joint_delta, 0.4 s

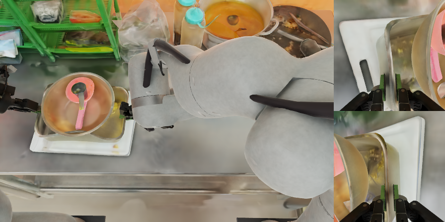R joints 30 21 21 -127 124 168 -66, 389 154 85, 22 65 -73, -6 -74 -67, 15. L joints 1 14 34 -138 -51 119 84, 407 444 88, 15 -60 -78, -22 -79 57, 20. Camera 2 -10 924, 43 3 -90, 1 -100 -2

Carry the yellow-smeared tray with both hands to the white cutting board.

R505518489513517487477485 L508526490504462518539480
